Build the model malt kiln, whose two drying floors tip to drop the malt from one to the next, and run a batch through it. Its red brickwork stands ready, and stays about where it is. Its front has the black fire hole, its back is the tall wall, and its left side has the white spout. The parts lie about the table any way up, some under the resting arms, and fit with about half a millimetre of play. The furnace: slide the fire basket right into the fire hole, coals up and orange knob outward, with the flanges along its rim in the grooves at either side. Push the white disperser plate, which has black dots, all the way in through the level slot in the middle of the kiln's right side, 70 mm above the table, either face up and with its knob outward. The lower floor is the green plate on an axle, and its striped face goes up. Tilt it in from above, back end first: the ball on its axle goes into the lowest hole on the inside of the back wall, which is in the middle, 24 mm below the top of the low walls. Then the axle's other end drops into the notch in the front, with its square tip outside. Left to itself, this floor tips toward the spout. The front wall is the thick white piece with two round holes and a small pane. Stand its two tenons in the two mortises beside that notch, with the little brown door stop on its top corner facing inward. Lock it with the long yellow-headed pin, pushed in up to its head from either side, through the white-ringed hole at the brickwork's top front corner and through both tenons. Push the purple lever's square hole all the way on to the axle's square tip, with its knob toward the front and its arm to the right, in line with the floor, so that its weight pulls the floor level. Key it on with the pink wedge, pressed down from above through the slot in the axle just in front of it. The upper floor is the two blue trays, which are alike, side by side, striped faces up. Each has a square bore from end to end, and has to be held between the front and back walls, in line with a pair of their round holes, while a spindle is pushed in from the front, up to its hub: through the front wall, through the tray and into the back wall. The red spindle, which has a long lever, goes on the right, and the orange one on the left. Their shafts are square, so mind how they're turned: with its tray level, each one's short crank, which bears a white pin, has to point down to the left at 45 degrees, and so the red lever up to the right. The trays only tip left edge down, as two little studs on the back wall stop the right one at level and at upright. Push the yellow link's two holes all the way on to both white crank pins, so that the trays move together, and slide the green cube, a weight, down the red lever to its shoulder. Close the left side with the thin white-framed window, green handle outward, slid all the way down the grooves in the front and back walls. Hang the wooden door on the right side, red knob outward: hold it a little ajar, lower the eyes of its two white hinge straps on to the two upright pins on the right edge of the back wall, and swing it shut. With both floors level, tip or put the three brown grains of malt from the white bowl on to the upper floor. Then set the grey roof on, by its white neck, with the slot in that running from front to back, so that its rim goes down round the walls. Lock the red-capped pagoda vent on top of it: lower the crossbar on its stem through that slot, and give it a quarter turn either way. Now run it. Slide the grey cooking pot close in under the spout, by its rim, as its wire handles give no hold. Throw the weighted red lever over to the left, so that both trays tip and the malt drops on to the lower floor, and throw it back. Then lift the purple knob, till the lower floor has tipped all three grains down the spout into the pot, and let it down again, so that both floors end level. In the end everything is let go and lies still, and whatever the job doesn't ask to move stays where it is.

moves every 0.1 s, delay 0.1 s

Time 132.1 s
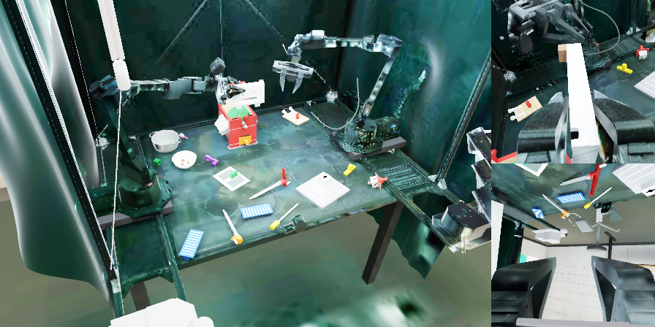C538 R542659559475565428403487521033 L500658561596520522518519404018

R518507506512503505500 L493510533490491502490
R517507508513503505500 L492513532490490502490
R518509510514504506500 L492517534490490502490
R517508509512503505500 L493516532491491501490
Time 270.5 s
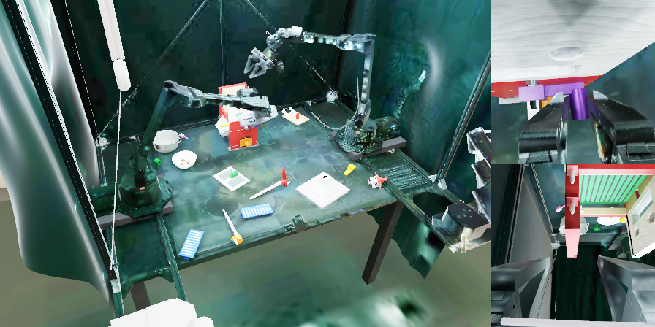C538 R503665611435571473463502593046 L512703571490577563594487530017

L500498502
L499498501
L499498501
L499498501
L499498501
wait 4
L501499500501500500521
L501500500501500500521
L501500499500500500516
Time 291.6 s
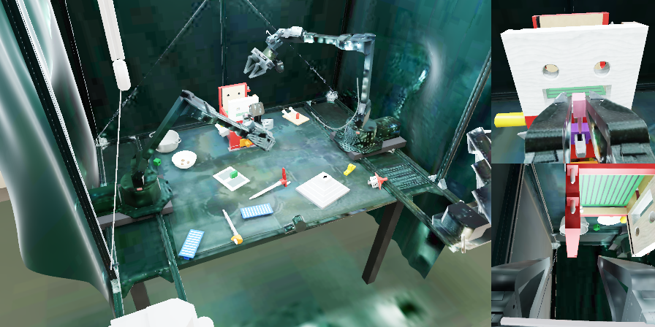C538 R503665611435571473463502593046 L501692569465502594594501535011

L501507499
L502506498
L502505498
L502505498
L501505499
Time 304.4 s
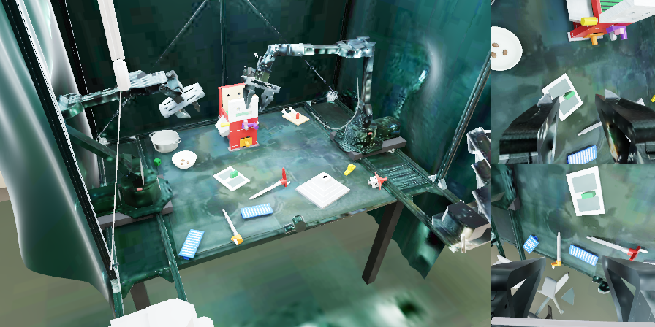C538 R508665533469588465422455456055 L457663524532579552586453518035

R501499463511479504500 L501500503
R501499462511480504500 L501501502
R501499462511480504500
R501499462511480505500
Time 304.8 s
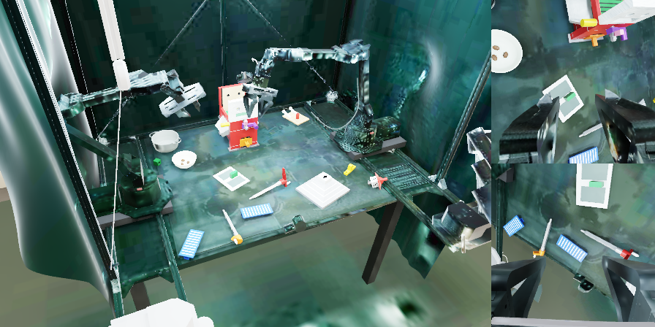C538 R509666521474591469437460434055 L457663524530579553587455518035

R502501462511479505500
R501502463511480505500
R501511463511480504500
R502518463510481504500
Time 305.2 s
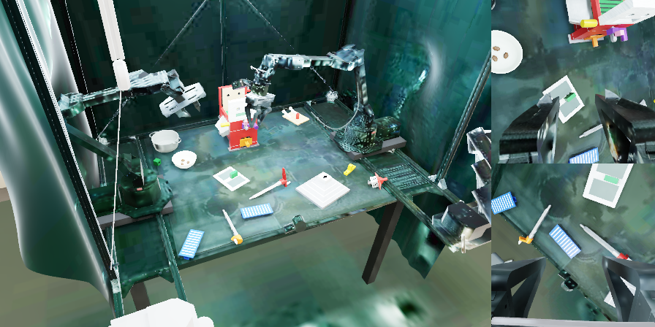C538 R509668508476594475456467416055 L457663525530579553587455518035

R502514474507487503500
R501517476506488503500
R500521476507487504500
R500523476507487504500
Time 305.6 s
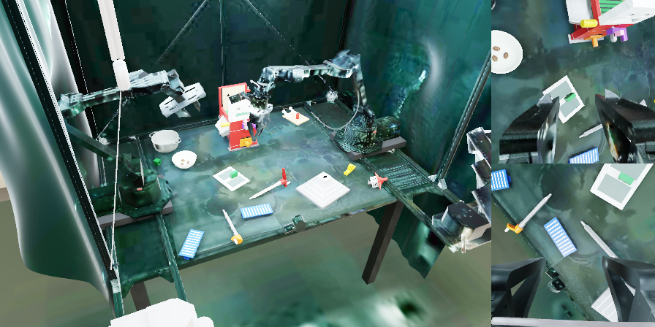C538 R509676500478595480471474408055 L457663525530579553587455518035

R502525472507486504500
R501527471506486504500
R501527473506486504500
R501528473506486504500
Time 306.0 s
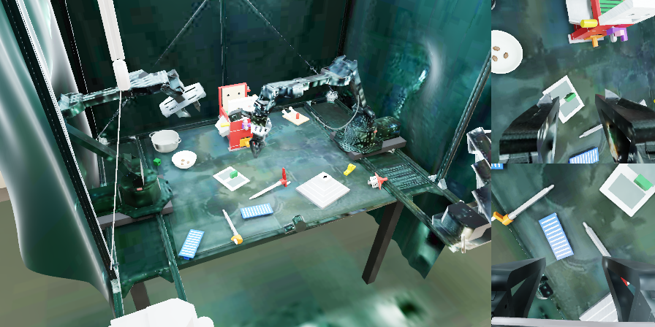C538 R510687492478596484487481403055 L457663525530579553587455518035

R501529473507486504500
R501530472507486504500
R501530473506486504500
R501530473506487504500
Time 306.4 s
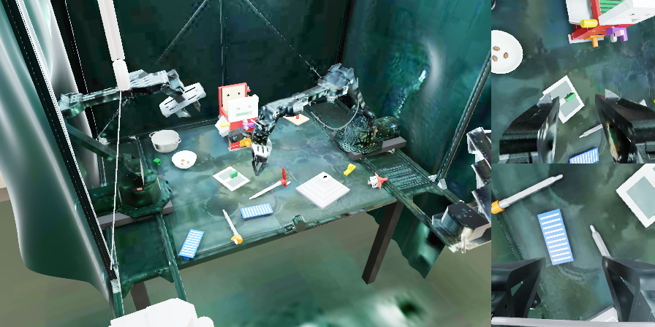C538 R511699484478597489502489401055 L457663525530579553587455518035

R500530473506487504500
R501517481504491503500
R501516481503491503500
R499518482503491504500
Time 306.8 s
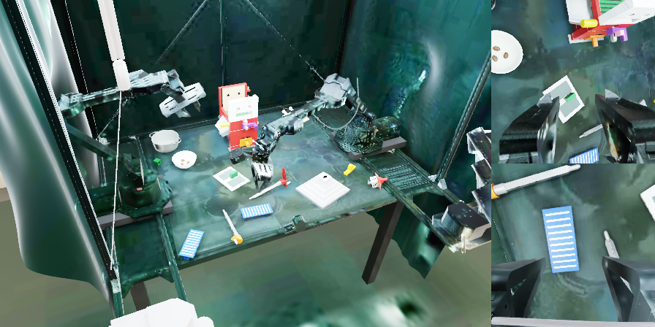C538 R511709478477597493514496401055 L457663525530579553587455518035

R499520483503492504500
R501516483502493503500
R501508486502494503500
R499505489501496503500
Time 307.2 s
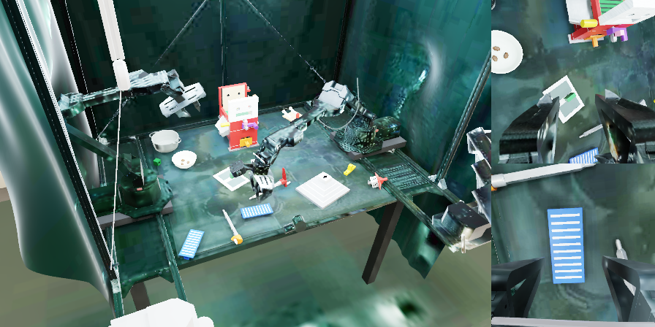C538 R511718475477597495521500402055 L457663525530579553587455518035

R498504492500497502500
R497503492499498502500
R498503493
R498502494499498502500
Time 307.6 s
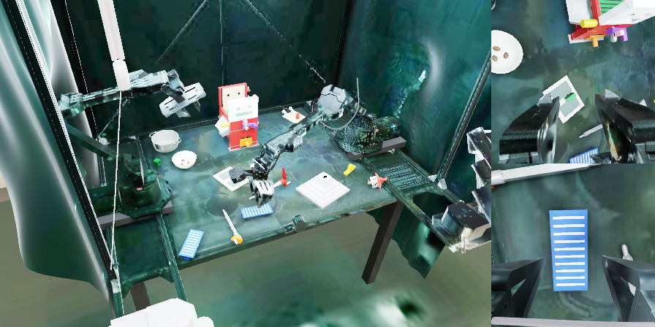C538 R510721474476597495522501402055 L457663525530579553587455518035

R498501494499498502500
R498502495
R498501495
R498497495
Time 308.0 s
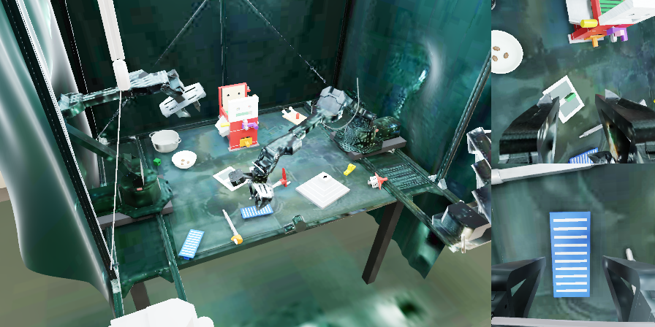C538 R510724473476597495523500403055 L457663525530579553587455518035

R498494495
R499493495
R499493496
R499493496
R499493496
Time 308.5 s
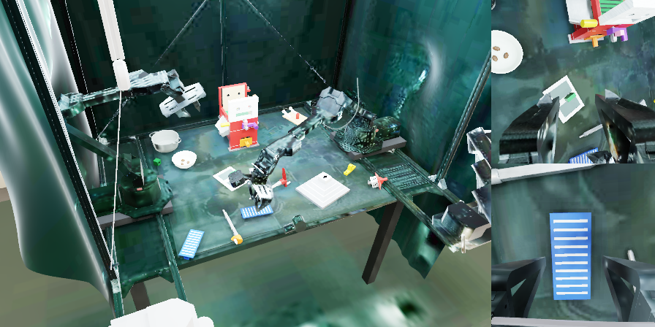C538 R510724473476597495523500403055 L457663525530579553587455518035

R499494496
R500495496
R501497497
R501497498
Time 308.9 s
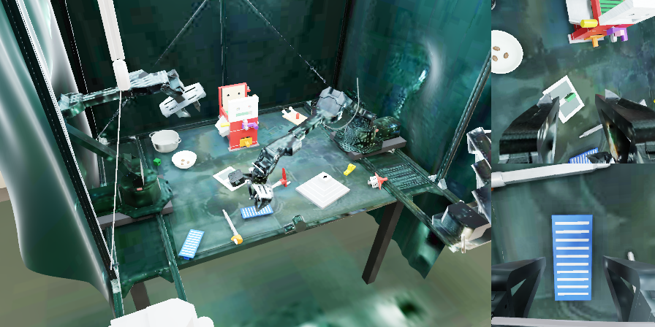C538 R509724472475597494524500403055 L457663525530579553587455518035

R500497499
R499497500
R499497500
R499497500
R500498500
R500498500
R500498500
hold
R499502500
R498505500
R498505500
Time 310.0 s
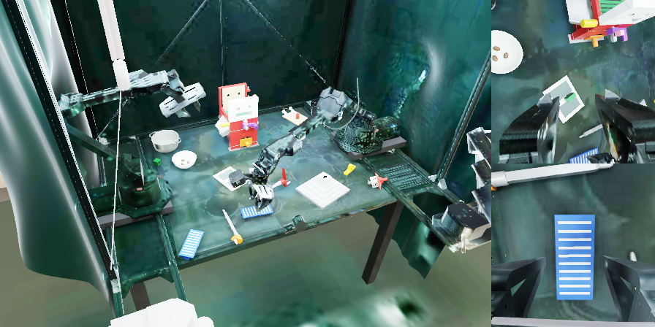C538 R509723472475597494524500403055 L457663525530579553587455518035

R498508500
R497511500
R497512501
R498517502
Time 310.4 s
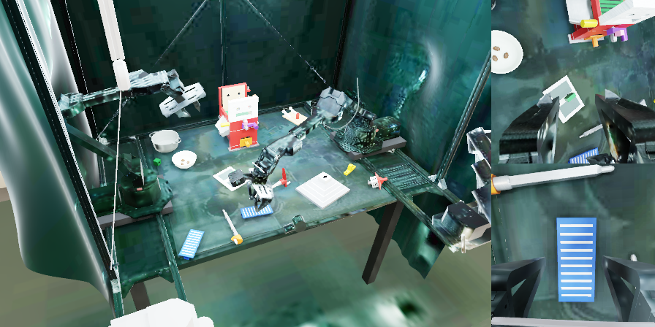C538 R509723471474596493524499403055 L457663525530579553587455518035

R497518502
R497518503
R497517503
R497518502
